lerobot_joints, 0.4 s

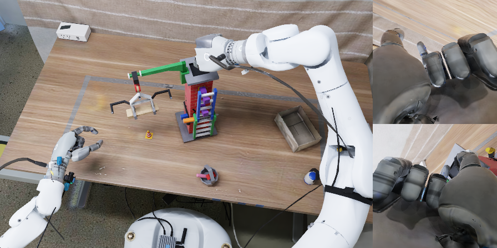R joints 26 -41 -48 -86 -69 74 10, 630 -67 425, 78 -4 -63, -5 -100 1, 24, tips -48 -145 233, -46 -176 233, -20 -143 134, 1 -143 131, 21 -149 124. L joints 100 52 -10 -123 -7 8 22, 465 300 145, 49 -61 -62, 77 63 0, 30, tips -66 145 219, -65 184 219, -32 149 122, -11 151 120, 9 156 112. Camera 32 -62 1116, 47 6 -88, 12 -99 0
{"right_j1.pos": 26.0, "right_j2.pos": -41.0, "right_j3.pos": -48.4, "right_j4.pos": -86.2, "right_j5.pos": -69.0, "right_j6.pos": 74.0, "right_j7.pos": 10.0, "right_grip.pos": 25, "right_thumb_x.pos": -48.1, "right_thumb_y.pos": -145.2, "right_thumb_z.pos": 233.0, "right_index_x.pos": -45.6, "right_index_y.pos": -175.8, "right_index_z.pos": 232.6, "right_middle_x.pos": -20.0, "right_middle_y.pos": -142.6, "right_middle_z.pos": 134.4, "right_ring_x.pos": 1.0, "right_ring_y.pos": -143.4, "right_ring_z.pos": 131.3, "right_little_x.pos": 20.7, "right_little_y.pos": -148.9, "right_little_z.pos": 123.7, "left_j1.pos": 100.2, "left_j2.pos": 52.3, "left_j3.pos": -10.1, "left_j4.pos": -122.9, "left_j5.pos": -6.7, "left_j6.pos": 7.7, "left_j7.pos": 22.0, "left_grip.pos": 31, "left_thumb_x.pos": -65.7, "left_thumb_y.pos": 145.5, "left_thumb_z.pos": 218.9, "left_index_x.pos": -64.7, "left_index_y.pos": 184.0, "left_index_z.pos": 219.3, "left_middle_x.pos": -31.6, "left_middle_y.pos": 148.8, "left_middle_z.pos": 122.2, "left_ring_x.pos": -10.7, "left_ring_y.pos": 150.9, "left_ring_z.pos": 119.9, "left_little_x.pos": 9.0, "left_little_y.pos": 156.3, "left_little_z.pos": 112.5}

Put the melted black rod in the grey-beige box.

{"right_j1.pos": 25.0, "right_j2.pos": -42.7, "right_j3.pos": -52.0, "right_j4.pos": -88.0, "right_j5.pos": -70.8, "right_j6.pos": 68.9, "right_j7.pos": 8.4, "right_grip.pos": 28, "right_thumb_x.pos": -47.8, "right_thumb_y.pos": -145.8, "right_thumb_z.pos": 232.8, "right_index_x.pos": -45.5, "right_index_y.pos": -175.4, "right_index_z.pos": 232.4, "right_middle_x.pos": -20.0, "right_middle_y.pos": -142.5, "right_middle_z.pos": 134.6, "right_ring_x.pos": 1.0, "right_ring_y.pos": -143.4, "right_ring_z.pos": 131.3, "right_little_x.pos": 20.7, "right_little_y.pos": -148.9, "right_little_z.pos": 123.7, "left_j1.pos": 100.2, "left_j2.pos": 52.3, "left_j3.pos": -10.1, "left_j4.pos": -122.9, "left_j5.pos": -6.7, "left_j6.pos": 7.7, "left_j7.pos": 22.0, "left_grip.pos": 34, "left_thumb_x.pos": -65.8, "left_thumb_y.pos": 145.5, "left_thumb_z.pos": 218.9, "left_index_x.pos": -64.5, "left_index_y.pos": 183.4, "left_index_z.pos": 219.2, "left_middle_x.pos": -31.6, "left_middle_y.pos": 148.8, "left_middle_z.pos": 122.2, "left_ring_x.pos": -10.8, "left_ring_y.pos": 150.9, "left_ring_z.pos": 119.9, "left_little_x.pos": 9.0, "left_little_y.pos": 156.3, "left_little_z.pos": 112.5}
